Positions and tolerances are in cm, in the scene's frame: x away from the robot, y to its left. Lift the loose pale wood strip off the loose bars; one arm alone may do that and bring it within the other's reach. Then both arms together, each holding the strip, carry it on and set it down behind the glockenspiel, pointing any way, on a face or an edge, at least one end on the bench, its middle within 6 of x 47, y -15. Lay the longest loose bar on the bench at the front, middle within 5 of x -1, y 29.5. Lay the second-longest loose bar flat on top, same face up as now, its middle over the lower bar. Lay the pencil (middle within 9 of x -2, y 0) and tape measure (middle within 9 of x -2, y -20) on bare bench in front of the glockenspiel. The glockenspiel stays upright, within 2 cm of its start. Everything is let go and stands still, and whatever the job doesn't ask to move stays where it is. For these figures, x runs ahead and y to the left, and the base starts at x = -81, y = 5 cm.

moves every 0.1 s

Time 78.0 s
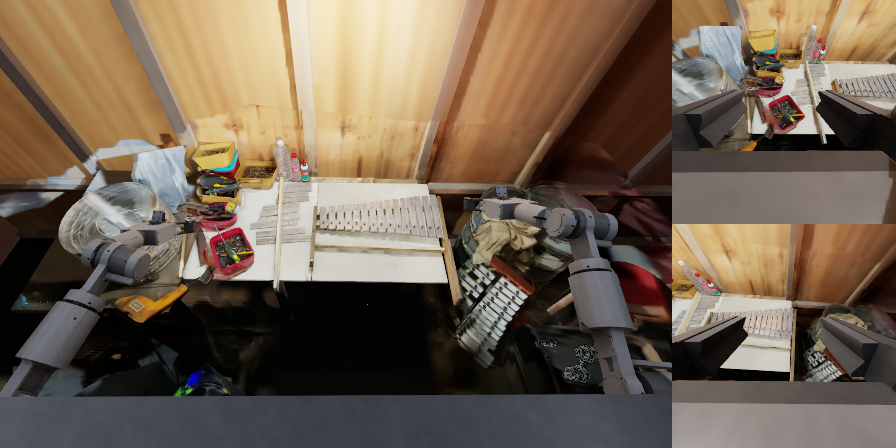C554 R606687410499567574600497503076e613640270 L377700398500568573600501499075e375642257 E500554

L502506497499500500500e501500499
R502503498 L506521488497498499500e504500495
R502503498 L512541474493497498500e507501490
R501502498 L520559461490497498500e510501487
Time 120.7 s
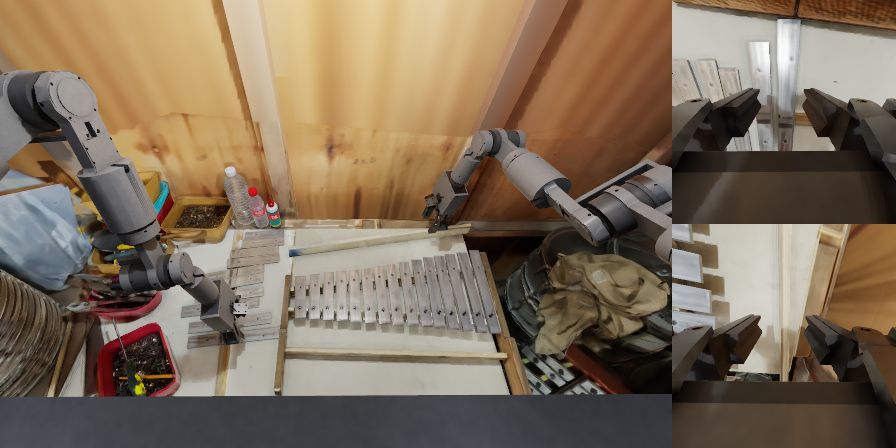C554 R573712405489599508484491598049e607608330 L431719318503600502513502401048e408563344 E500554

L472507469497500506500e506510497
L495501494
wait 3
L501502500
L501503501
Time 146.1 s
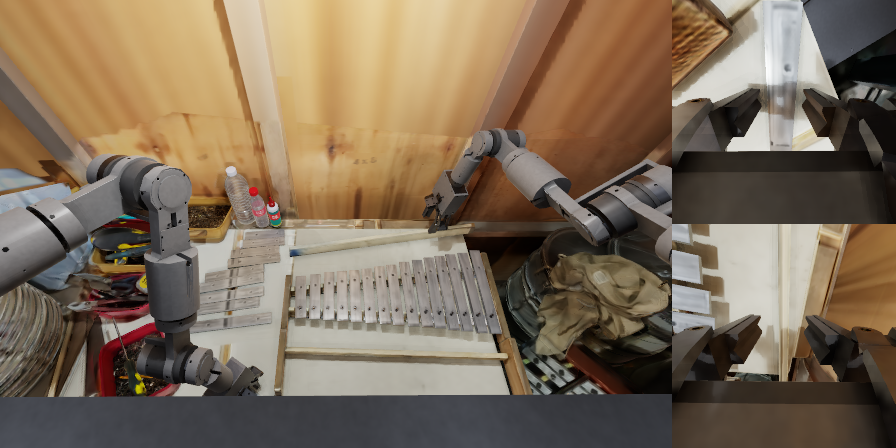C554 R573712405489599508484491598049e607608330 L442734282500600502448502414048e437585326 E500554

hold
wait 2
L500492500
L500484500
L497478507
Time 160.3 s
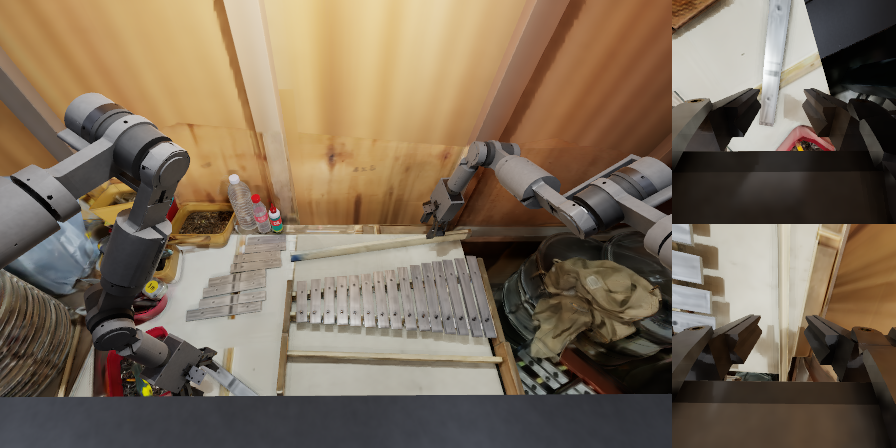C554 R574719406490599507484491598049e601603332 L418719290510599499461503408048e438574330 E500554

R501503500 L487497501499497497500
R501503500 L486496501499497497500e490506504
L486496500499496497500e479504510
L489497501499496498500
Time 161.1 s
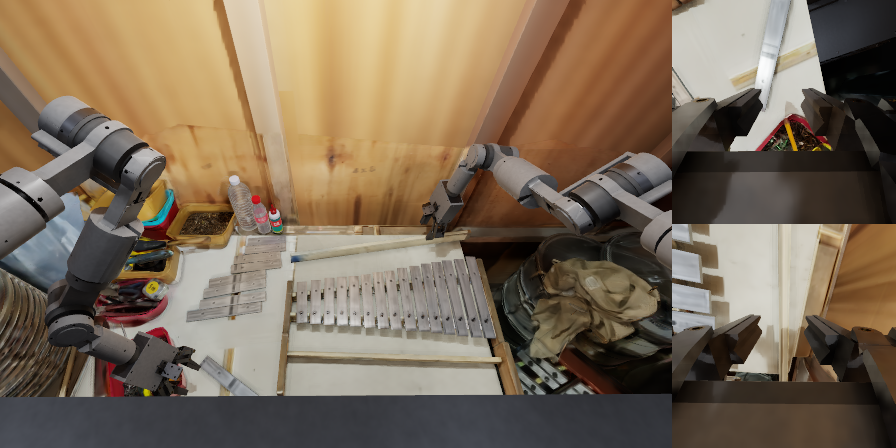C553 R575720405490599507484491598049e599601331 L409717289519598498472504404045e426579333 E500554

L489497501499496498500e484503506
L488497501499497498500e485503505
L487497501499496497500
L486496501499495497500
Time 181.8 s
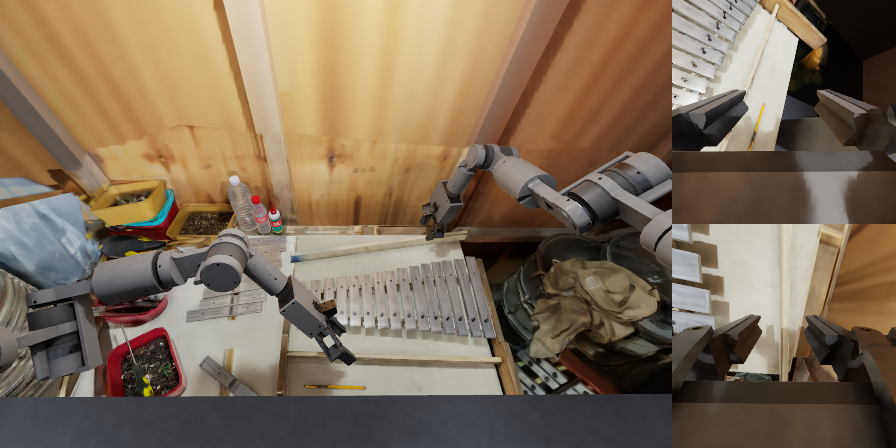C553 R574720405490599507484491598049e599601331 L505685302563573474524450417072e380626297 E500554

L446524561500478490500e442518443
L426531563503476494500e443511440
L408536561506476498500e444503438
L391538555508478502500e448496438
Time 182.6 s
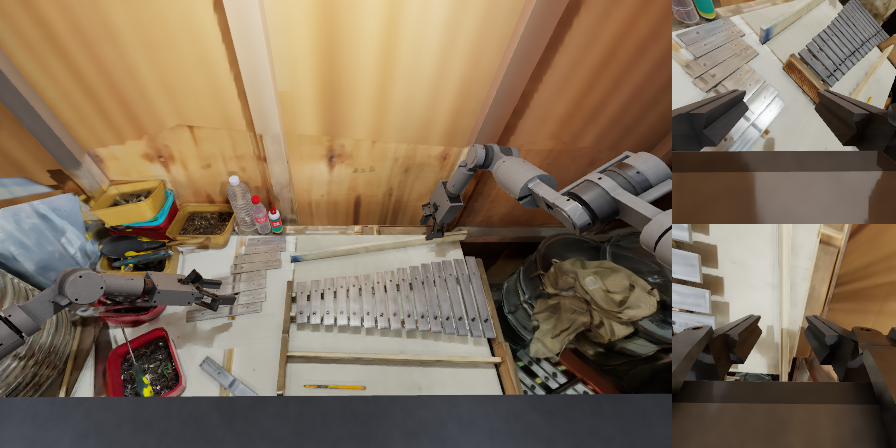C553 R574720405490599507484491598049e599601331 L418710344559575530569472434073e340624250 E500554

L373512509509488514500e469475457
L385505503508490514500e474475463
L401499499507493512500e479477470
L419496497505495510500e484481477
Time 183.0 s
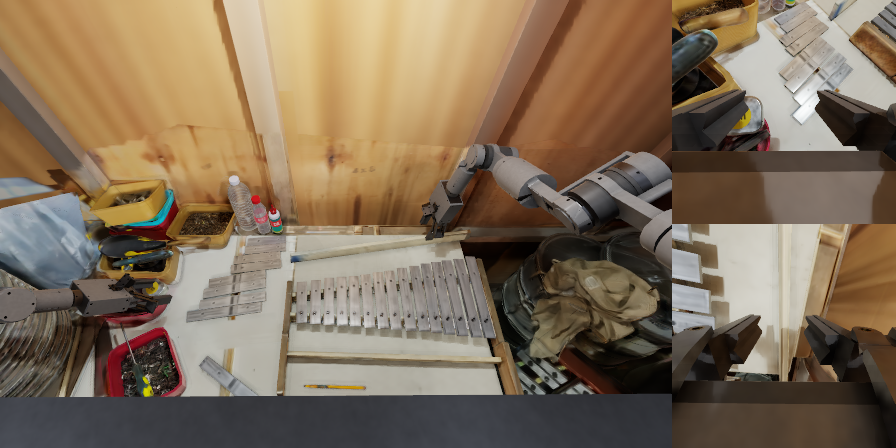C553 R574720405490599507484491598049e599601331 L373712345540579546581494441073e330615235 E500554

L442496497503496508500e489486484
L467497497502498505500e494491491
L488499499e498496496
L498500500
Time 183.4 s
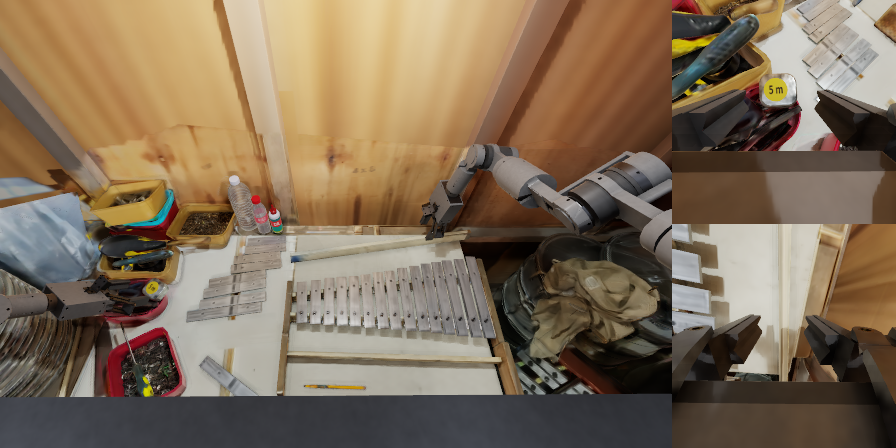C553 R574720405490599507484491598049e599601331 L360711345534581549582500443073e327612231 E500554

hold
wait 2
L500505502
L501510505
L502512505
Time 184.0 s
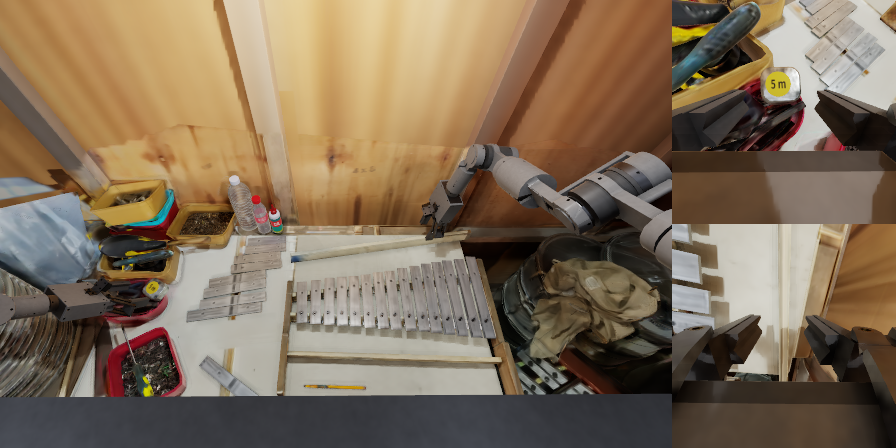C553 R574720405490599507484491598049e599601331 L359714345533581548582500443073e328613233 E500554

L503510508
L503511507
L503511507
L504511507
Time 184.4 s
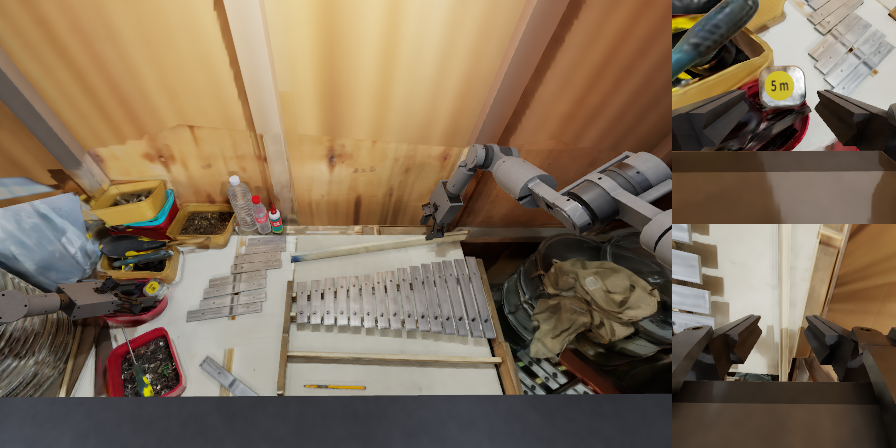C553 R574720405490599507484491598049e599601331 L360719348533581548582500443073e330616236 E500554

L504511507
L503506505
L504506505
L505509506
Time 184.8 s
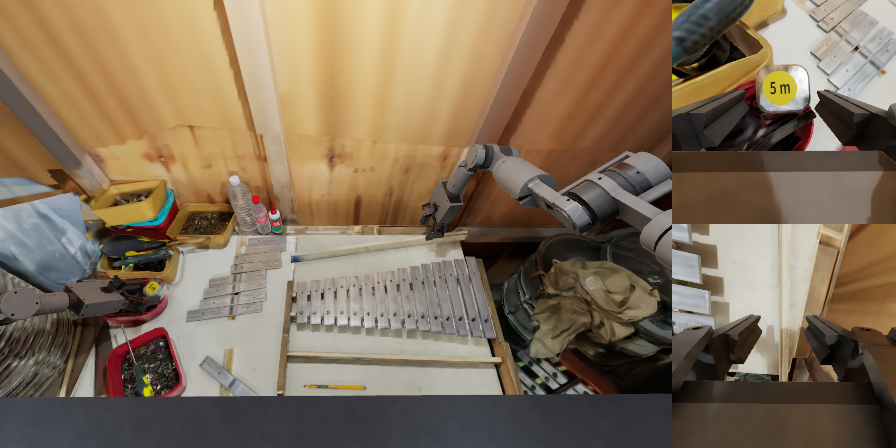C553 R574720405490599507484491598049e599601331 L362723350533581548582500443073e332618239 E500554

L505511507
L505511508
L504506505
L502501502500501500460
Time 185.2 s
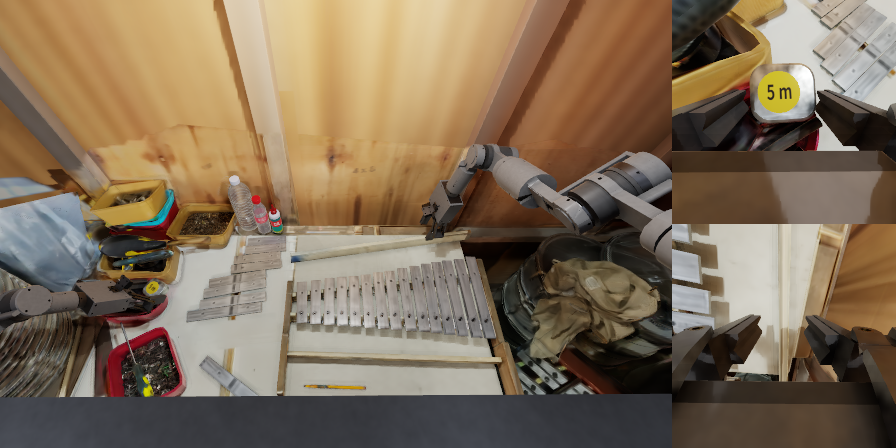C553 R574720405490599507484491598049e599601331 L363726352533581548582500443069e334620242 E500554

L500499501500501500460
L500499500500500500460
L500500500500500500460
L500500500500500500460
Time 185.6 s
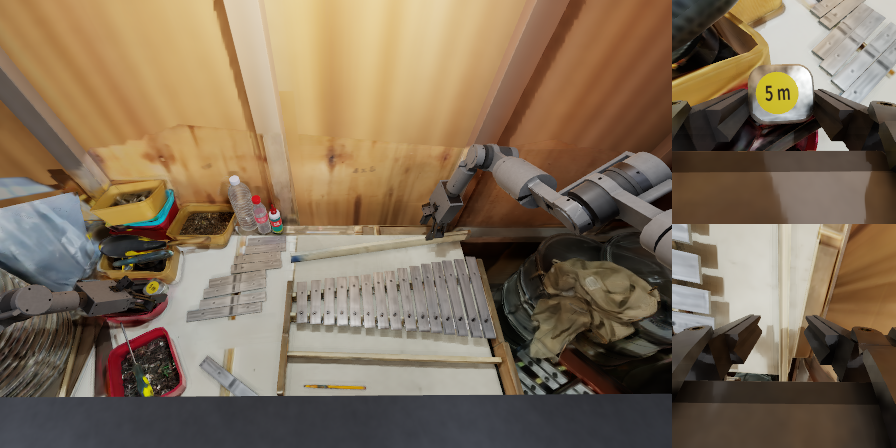C553 R574720405490599507484491598049e599601331 L364726352534581548582500443062e334620242 E500554

L501499500500500500460
L499489497
L496478495
L499467494
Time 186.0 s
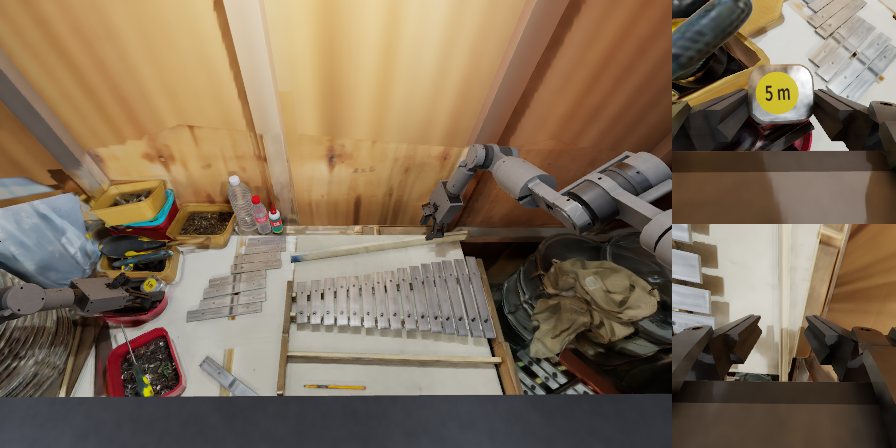C553 R574720405490599507484491598049e599601331 L364720352534581548582500443062e332618240 E500554

L504461492
L516463495
L525467499
L530468501
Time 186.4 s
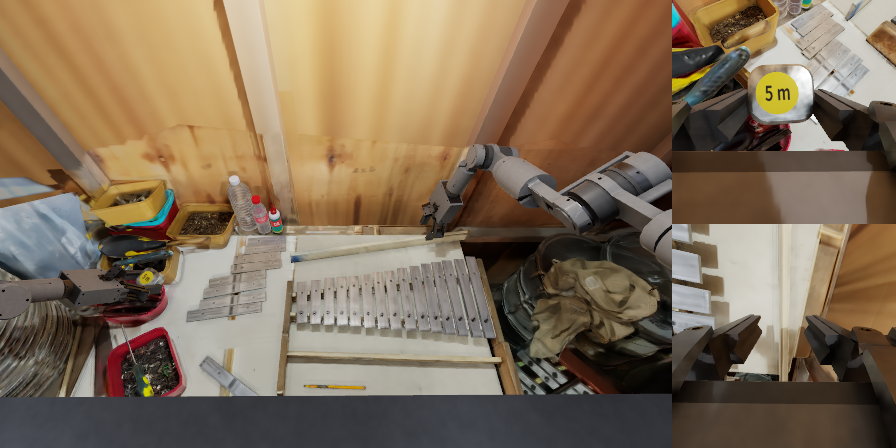C553 R574720405490599507484491598049e599601331 L371705350533581548582500443062e330616235 E500554

L532469502
L532469502
L532469502
L533468503
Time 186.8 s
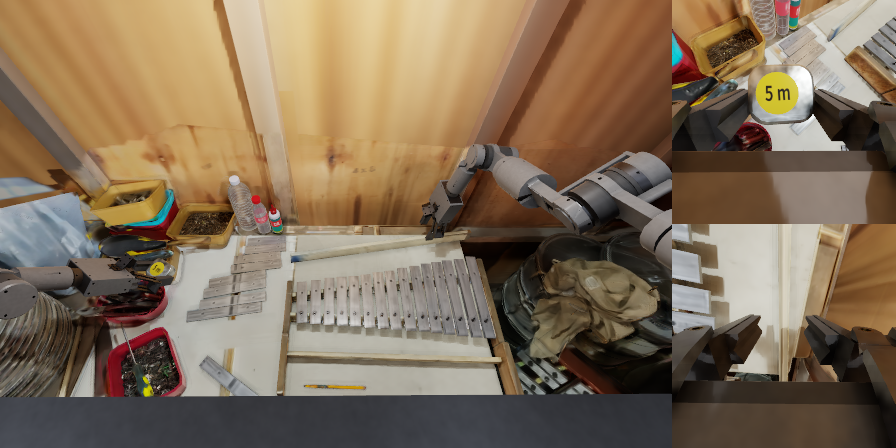C553 R574720405490599507484491598049e599601331 L384692350533581548582500443062e334619235 E500554

L533469503
L519481502
L505494501
hold
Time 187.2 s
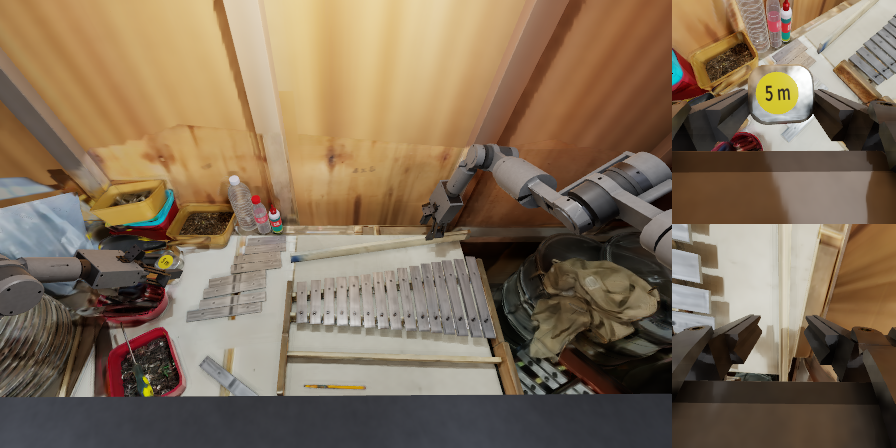C553 R574720405490599507484491598049e599601331 L391686351533581548582500443062e337622238 E500554

hold
hold
hold
L504501500e501500502
L515505500499501498490e504503505
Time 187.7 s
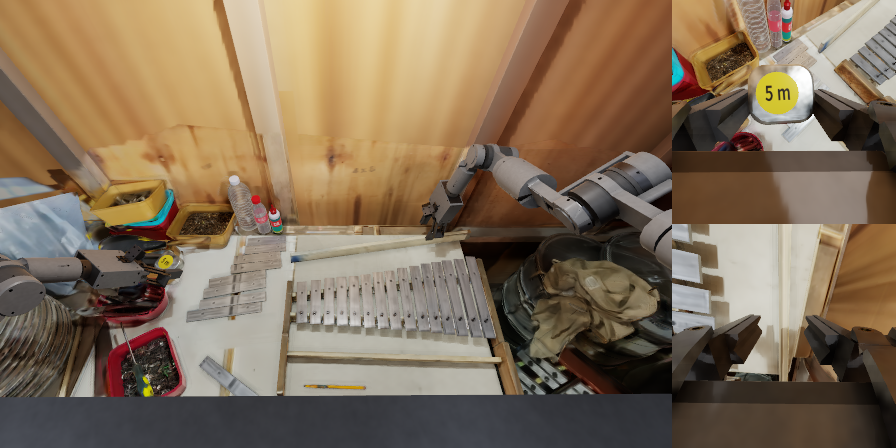C553 R574720405490599507484491598049e599601331 L392687351533581548582500443062e337622239 E500554

L531511498498502496490e508507509
L547516497497503494490e513510514
L562519494496505493490e518513518
L576520492496506493490e522515522
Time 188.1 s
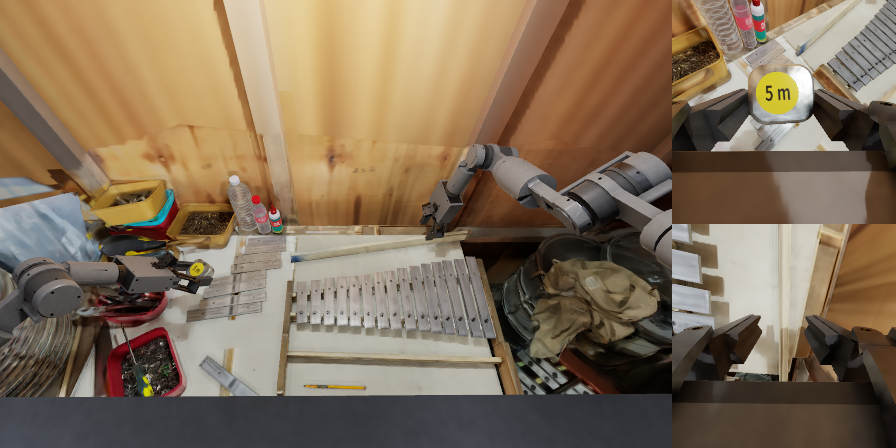C553 R574720405490599507484491598049e599601331 L414694349543580542578490439062e343626245 E500554

L588520488496507492490e526515525
L596518482496509492490e530515528
L603516476496510492490e534514531
L607514470496511493490e538513534
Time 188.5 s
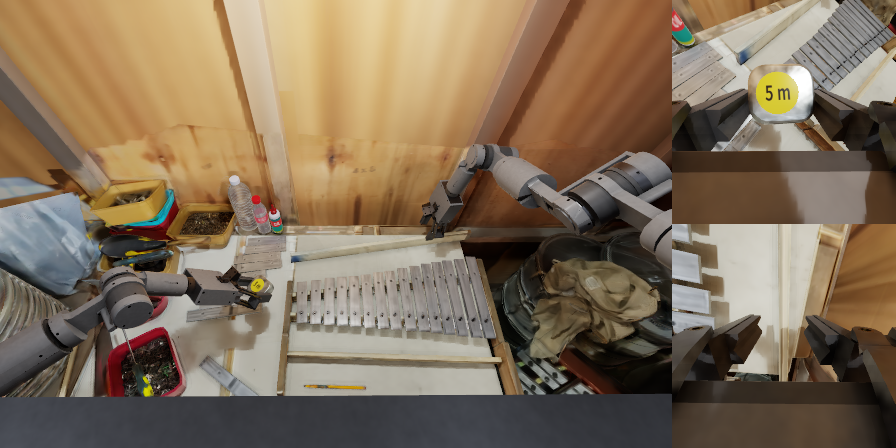C553 R574720405490599507484491598049e599601331 L455703340556577530568477430062e356632257 E500554

L608511464497513494490e542511535
L606507459499514495490e545508536
L601505453500515496490e546504536
L593506450501516498490e548501536
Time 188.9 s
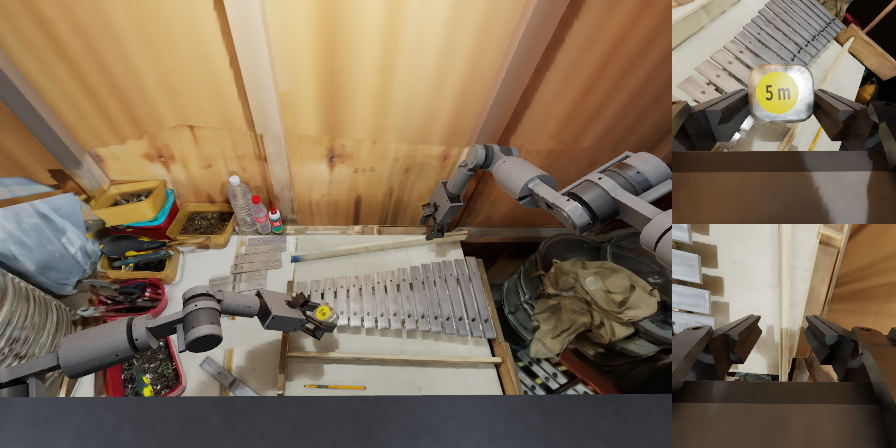C553 R574720405490599507484491598049e599601331 L498707322566574515551471419062e374635271 E500554

L584505449502516499490e549497535
L574506449504517499490e549494532
L563507452506517500490e547491529
L553508456507515501490e547488527
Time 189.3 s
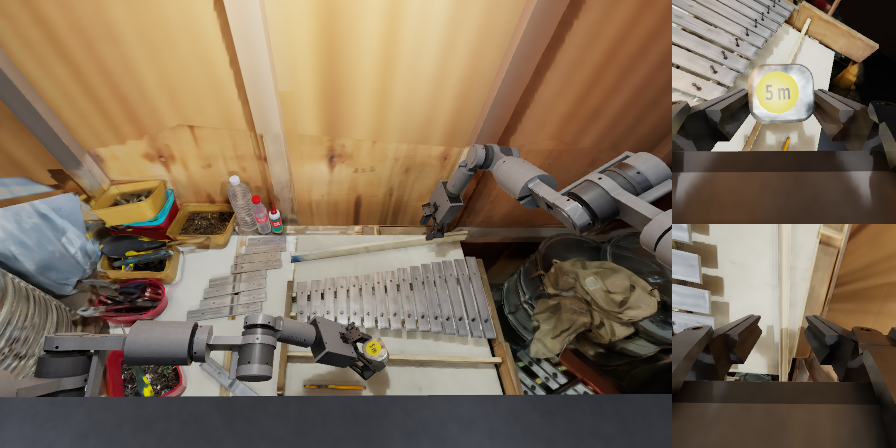C553 R574720405490599507484491598049e599601331 L528711301568573504530476408062e394633284 E500554

L544510462508515502490e545486524
L535511469509515502490e542485520
L527511476509513502490e538485517
L520512482509511502490e534485514
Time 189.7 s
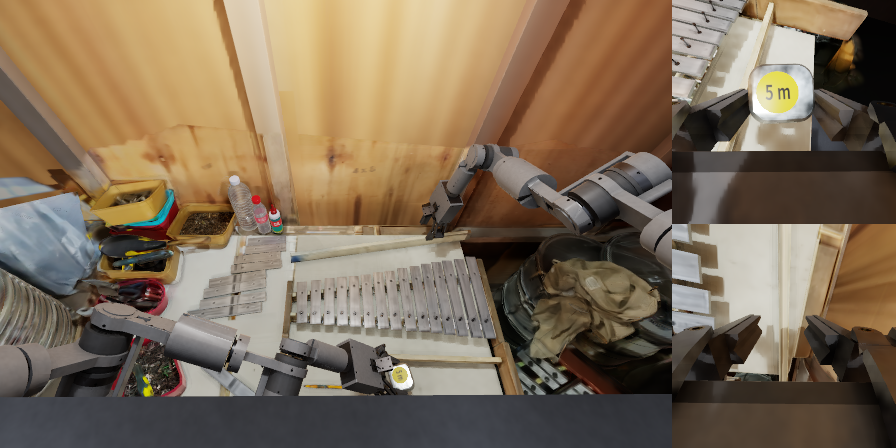C553 R574720405490599507484491598049e599601331 L541717288566575499512488401062e410627292 E500554

L516510489509510502490e530486511
L513508494508509502490e525487508
L509506497506507501490e520489506
L506504499505505501490e514492504
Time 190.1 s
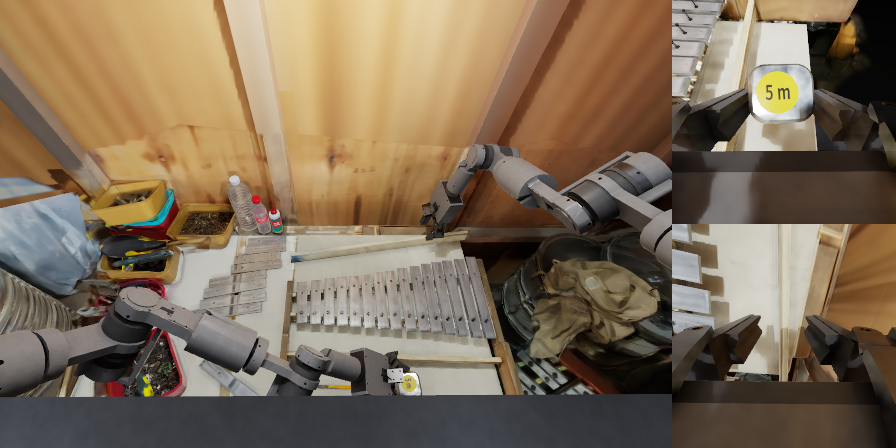C553 R574720405490599507484491598049e599601331 L546720286564577500501499400062e420623296 E500554

L503503501503502501490e508495502
L502500500e503498501
hold
hold
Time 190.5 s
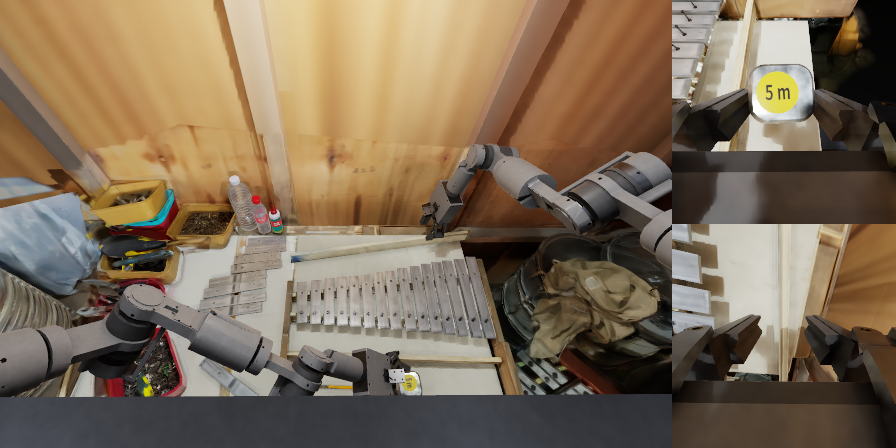C553 R574720405490599507484491598049e599601331 L546721286563578501500500400062e422622296 E500554

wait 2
L500506500
L500512500
L500514500
L500514498
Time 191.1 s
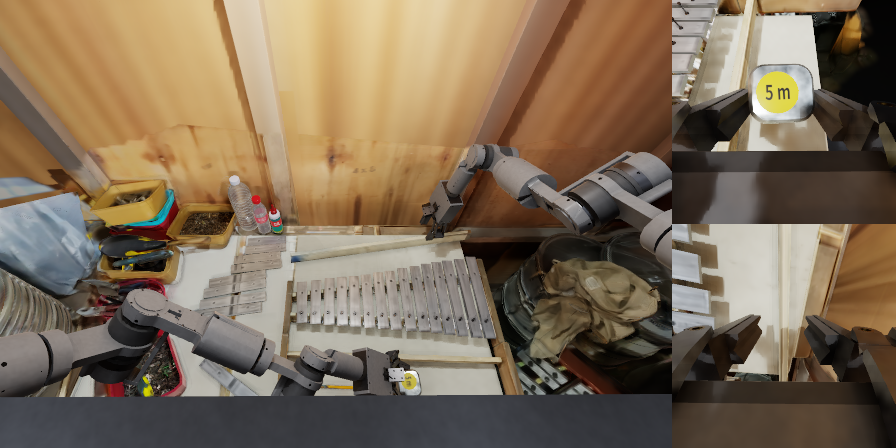C553 R574720405490599507484491598049e599601331 L547725288563577501500501400062e423623294 E500554

L500513498
L500513498
L500514499
L500514499
